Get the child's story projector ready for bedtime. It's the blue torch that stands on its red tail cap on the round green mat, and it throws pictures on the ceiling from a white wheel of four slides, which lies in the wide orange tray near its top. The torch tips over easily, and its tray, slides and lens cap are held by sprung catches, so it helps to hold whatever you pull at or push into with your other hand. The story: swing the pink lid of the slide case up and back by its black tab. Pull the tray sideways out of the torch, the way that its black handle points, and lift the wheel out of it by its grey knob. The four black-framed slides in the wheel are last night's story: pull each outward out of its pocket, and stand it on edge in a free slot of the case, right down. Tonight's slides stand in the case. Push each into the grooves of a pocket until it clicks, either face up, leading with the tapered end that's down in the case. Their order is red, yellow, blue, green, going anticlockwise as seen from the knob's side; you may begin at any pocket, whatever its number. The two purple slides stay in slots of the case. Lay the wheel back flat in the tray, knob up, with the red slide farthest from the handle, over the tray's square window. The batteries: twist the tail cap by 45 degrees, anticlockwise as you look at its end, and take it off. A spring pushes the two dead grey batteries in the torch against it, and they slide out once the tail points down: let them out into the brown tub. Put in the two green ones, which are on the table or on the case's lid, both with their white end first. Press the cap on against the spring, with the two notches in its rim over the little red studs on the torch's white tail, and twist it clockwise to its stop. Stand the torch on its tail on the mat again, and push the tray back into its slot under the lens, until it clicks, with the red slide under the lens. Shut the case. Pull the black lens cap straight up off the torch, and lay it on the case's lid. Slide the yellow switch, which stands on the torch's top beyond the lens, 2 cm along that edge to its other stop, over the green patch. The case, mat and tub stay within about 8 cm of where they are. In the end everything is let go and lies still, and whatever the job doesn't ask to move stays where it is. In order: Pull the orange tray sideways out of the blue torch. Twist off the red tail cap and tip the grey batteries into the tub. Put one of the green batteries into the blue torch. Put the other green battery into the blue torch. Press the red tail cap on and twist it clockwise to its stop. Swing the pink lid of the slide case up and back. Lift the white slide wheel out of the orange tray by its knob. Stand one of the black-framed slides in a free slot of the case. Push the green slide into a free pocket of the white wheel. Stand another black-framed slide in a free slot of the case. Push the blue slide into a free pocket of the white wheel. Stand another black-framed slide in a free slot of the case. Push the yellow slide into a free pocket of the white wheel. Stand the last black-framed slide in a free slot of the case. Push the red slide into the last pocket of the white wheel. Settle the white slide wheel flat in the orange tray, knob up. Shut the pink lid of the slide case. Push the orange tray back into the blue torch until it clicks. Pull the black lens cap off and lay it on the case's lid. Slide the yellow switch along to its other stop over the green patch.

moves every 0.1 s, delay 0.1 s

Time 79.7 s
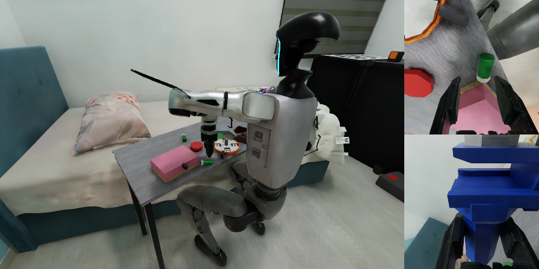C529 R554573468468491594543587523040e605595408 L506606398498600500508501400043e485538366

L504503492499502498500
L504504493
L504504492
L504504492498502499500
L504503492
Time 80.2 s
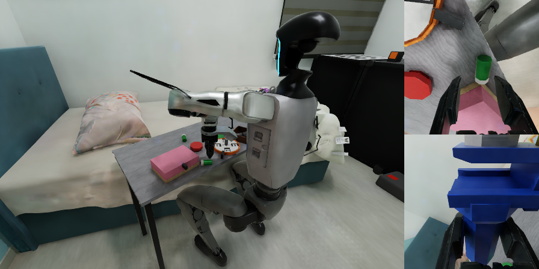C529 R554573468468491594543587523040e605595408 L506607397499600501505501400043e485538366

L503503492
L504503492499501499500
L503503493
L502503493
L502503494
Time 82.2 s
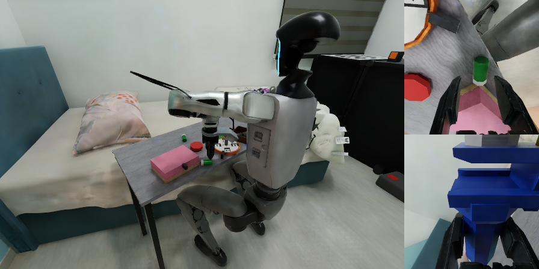C529 R547569467463490592523595520040e598595413 L507607396498600502504502400043e484538365

R442495484475480530490e457495529 L502502495
R439497477475477524490e457490527 L502502495
R442500473477477517490e461487522 L502503495
R452502474482480510490e470487517 L502503495
R467504480487486505490e479490511 L502502495
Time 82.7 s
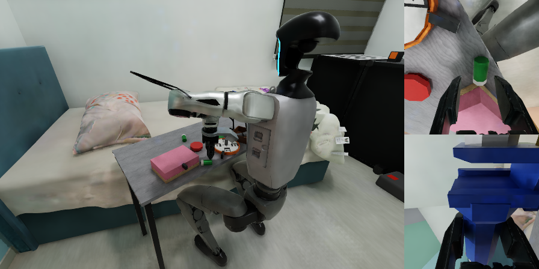C529 R524564459439499580485598490040e583593424 L507607396498600502504502400043e484538365

R483504489493493501490e490495505 L502502495
R492503495496497500490 L502502495
R496500498 L502503495
R496498498 L502503495
R497498499 L502502495
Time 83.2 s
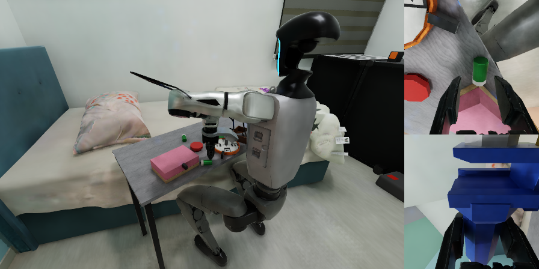C529 R520566457435504576485597483040e579591426 L507607396498600501504501400043e484538365

R497498499 L502502496
R497498499 L502502496
R497498499 L502502496
R496497499 L502502496
R496498499 L502502496
R497498499 L502502496
R497498499 L502502496
R497498499 L502502496
R497498498 L502502496
R497498499 L502502496
R497498499 L502501497
R497498499 L501500498
R497498499
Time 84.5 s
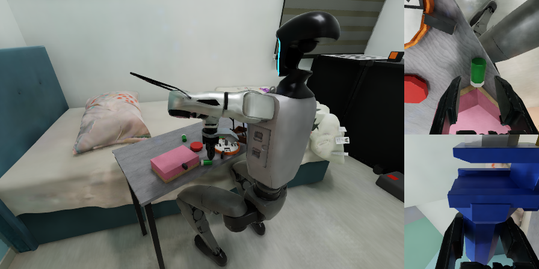C529 R520566457435504576485597483040e579591426 L507608395499600501504501400043e484539365

R497498499
R497498499 L500509499499499499500e500506503
R497498499 L501525499499497500500e501518507
R497498499 L501532500500497500500e501523509
R497498499 L497521502501497502500e501515506
R497498499 L495508502
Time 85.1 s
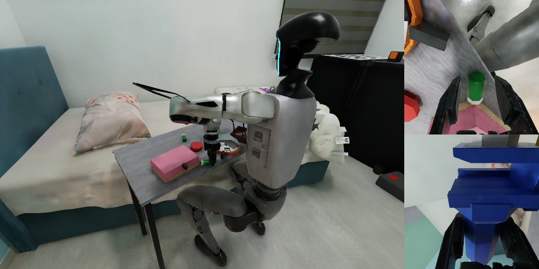C529 R520566457435504576485597483040e579591426 L508616394500600499506499400043e485543367

R497498499 L497501502
R497498499 L499501501
R498498499
hold
hold
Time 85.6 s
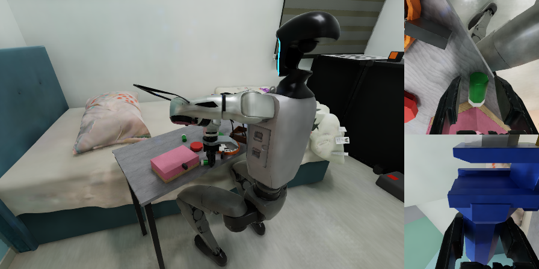C529 R519565456435504576485597483040e578591426 L508616394499600500507500400043e485544367

hold
L500500500500500500460
L500500500500500500460
L500500500500500500472
L500500500500500500478
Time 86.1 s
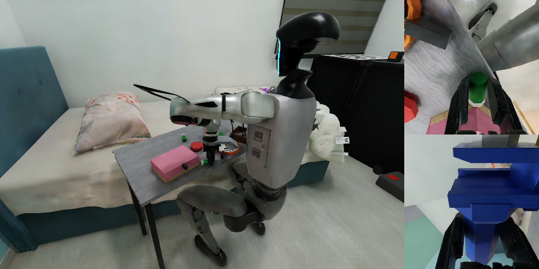C529 R519565456435504576485597482040e578591426 L508616394499600500507500400023e485544367

L500500500500500500478
L500500500500500500478
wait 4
L500494500
L500488500
L501483500
L502481501
L502482500
L502482503501499497490
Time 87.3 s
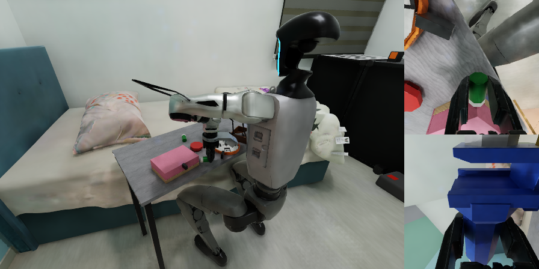C529 R519565456435503576485597483040e578591426 L507611395498600500507500400023e484541366

L502482505503498496490
L502482507504497495490
L503486506503498496490
L503489510505496493490
L503491514508494490490
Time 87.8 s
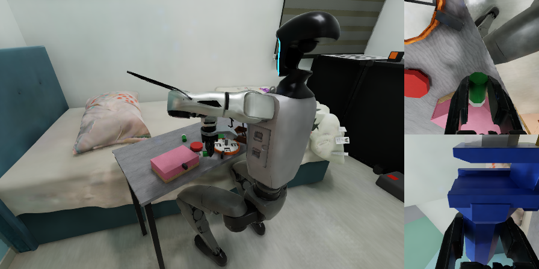C529 R519565456435503576485597483040e578591426 L508605396504600504511503401023e484537362

L501492515509493490490
L500491518510492489490
L500490519511492488490
L500491516510492490490
L500489517510492490490
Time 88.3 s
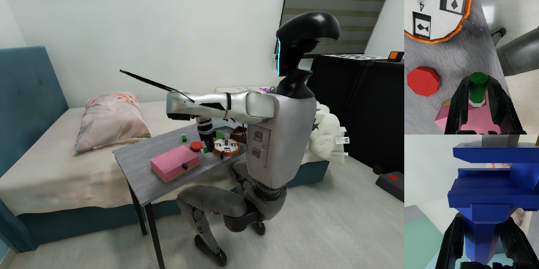C529 R519565456435503576485597483040e578591426 L508603402518597518523513404023e485537357

L500488518511491488490
L500489515510492489490
L500488516511492489490
L500486517512491488490
L499488515510492490490
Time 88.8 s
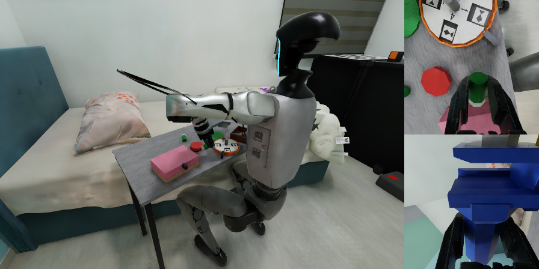C529 R519565456435503576485597483040e578591426 L508600407530590533537521409023e485537353

L498486516510491489490
L498485517511490488490
L497487514510491490490
L498485515511491490490
L497483516512490489490
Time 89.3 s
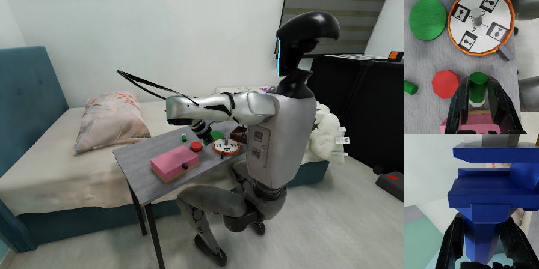C529 R519565456435503576485597483040e578591426 L508597412537580547551525418023e485537350

L497485514510492490490
L496484514511491489490
L496482515512490488490
L497484513510492490490
L496482514511491490490
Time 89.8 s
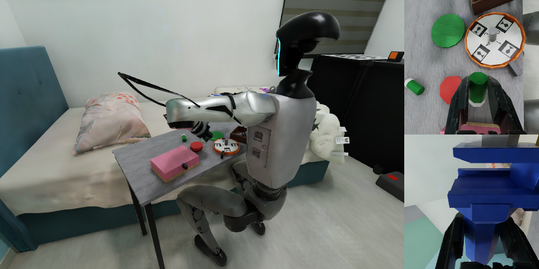C529 R519565456435503576485597483040e578591426 L508593416542566562565526429023e486539348

L495481514512490488490
L496484512510492490490
L495482513511491489490
L495481513513490487490
L496483511511492489490
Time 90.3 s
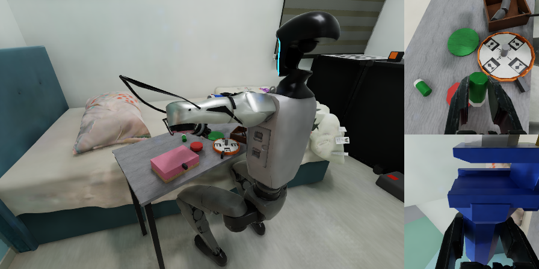C529 R519565456435503576485597483040e578591426 L506589420542552575578523441023e486541347

L495481512511491489490
L494479513512490487490
L493478513514488484490
L492476513515488483490
L492476512515487483490
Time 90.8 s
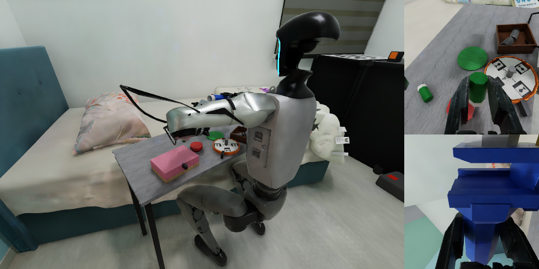C529 R519565456435503576485597483040e578591426 L505584423538532587589514456023e486545346

L491476512515487483490
L491476510515488483490
L490476510515488483490
L490476508514488483490
L490477508514488482490
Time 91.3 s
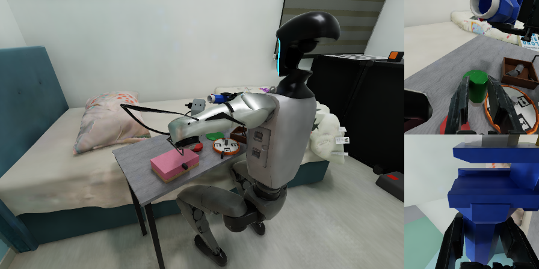C529 R519565456435503576485597483040e578591426 L503577427527507596596497473023e487551345

L490478506514489482490
L491477506514490482490
L489478504514489482490
L490479504513489482490
L493484502510493488490
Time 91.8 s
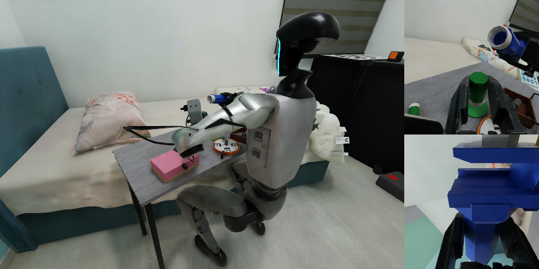C529 R519565456435503576485597483040e578591426 L500571430510485598596474486023e489558346

L495488501506497494490
L497492500503499498490
L498493500
L498493500
L498493500
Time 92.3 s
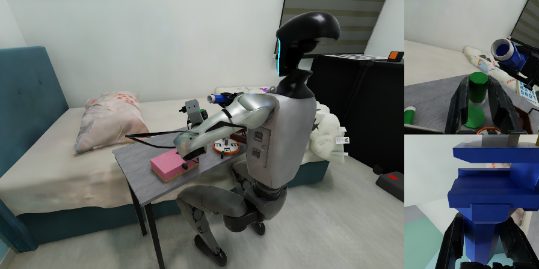C529 R519565456435503576485597483040e578591426 L499570430507481598595470487023e490560346

L498494500
L499494500
L499494500
L499494500
L498494500
L498494500
L499494500
L499495500
L499495500
L499495500
L499495500
L499495500
L499496500
L499496500
L499496500
L499496500
L499496500
L500492501504499497490e501503501
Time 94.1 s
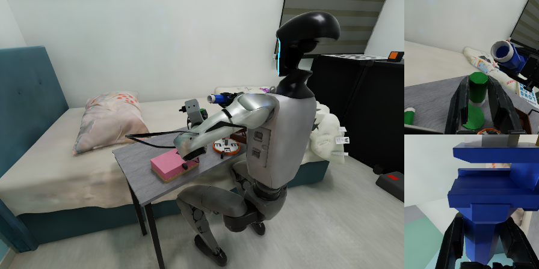C529 R519565456435503576485597483040e578591426 L499569430507480598595470487023e490561347

L501484503510497489490e503510506
L501473506517494477490e507521512
L498467506522492466490e512529519
L494468503524490459490e516532523
L488474500524489456490e520531525
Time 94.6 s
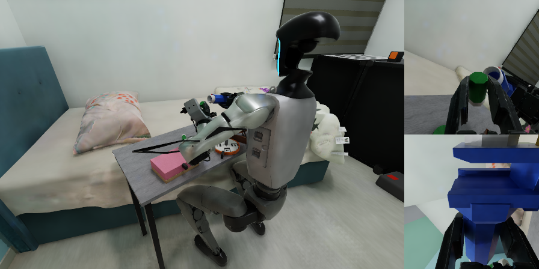C529 R519565456435503576485597483040e578591426 L499559432486458590579441485023e494569352

L487484498520490457490e521527525
L488494498514492463490e519520520
L492498498509495475490e513512514
L497499499504498488490e506505507
L501499500502500497490
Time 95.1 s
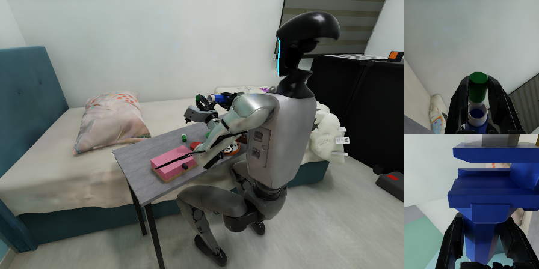C529 R519565456435503576485597483040e578591426 L493555432453456576546414478023e501578359

L504498500
L504498501
L504498501
L504498501
L504498501
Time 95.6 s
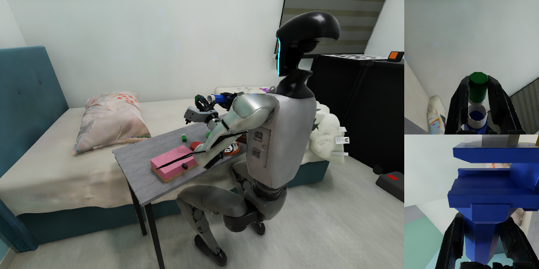C529 R519565456435503576485597483040e578591426 L494555432453455576545414477023e501578360

L504498501
L504498501
L504498501
L504498501
L504499501
L504499501
L503499500
L502500500
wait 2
L505502504e502502503
L513505509499501500490e507505510
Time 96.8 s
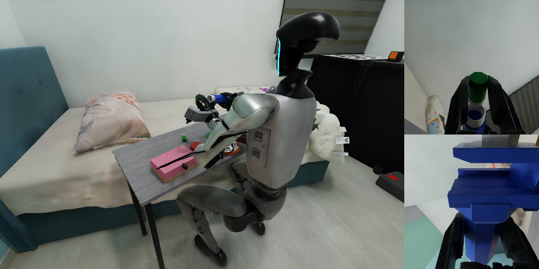C529 R519565456435503576485597483040e578591426 L495555432453455576545414476023e502578361

L516506512e509506512
L510505507e506503508
L503503503
hold
hold
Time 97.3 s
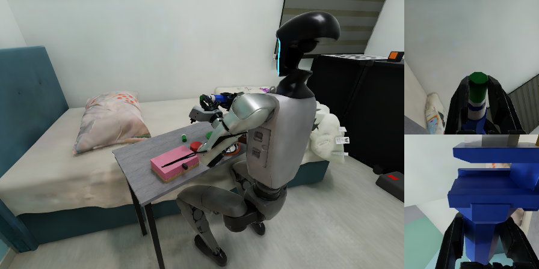C529 R519565456435503576485597483040e578591426 L498556435454455577545414477023e504580364

hold
L501501501
L502501502
L503501502
L504501502
L504501503
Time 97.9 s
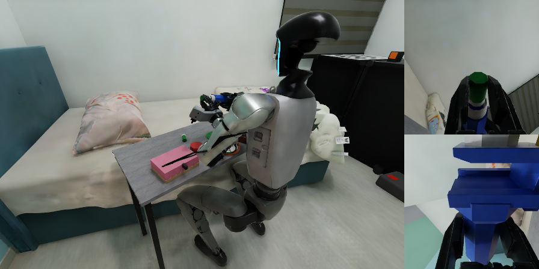C529 R519565456435503576485597483040e578591426 L499556435454455577545414477023e504580364

L504501503500501500490
L504501503e507505499
L505502504e508505498
L503500503
L502499502
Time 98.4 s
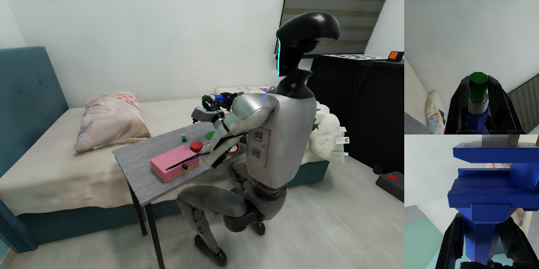C529 R519565456435503576485597483040e578591426 L501557437455456577545414477023e506581365

L502500501
L502501502
hold
L501500501
L502500501
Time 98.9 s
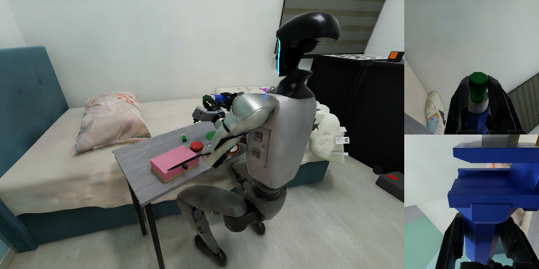C529 R519565456435503576485597483040e578591426 L502557437455455577545414477023e507582365

L502500502
L503501502
L503501503
L503501503
L503501503
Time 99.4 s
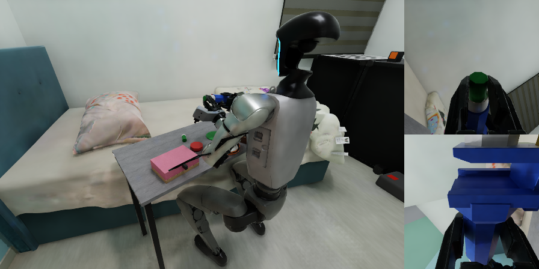C529 R519565456435503576485597482040e578591426 L502557438454455577546414477023e508582366

L503501503
L503501502
L502501502
L502501501
hold
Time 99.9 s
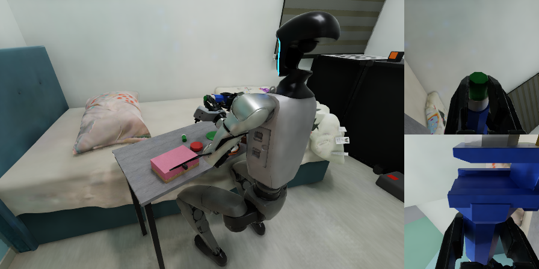C529 R519565456435503576485597483040e578591426 L503557438454455577546414477023e508582367

hold
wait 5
L500500501500500500514
L500499500500500500512
L500499500500500500510
hold
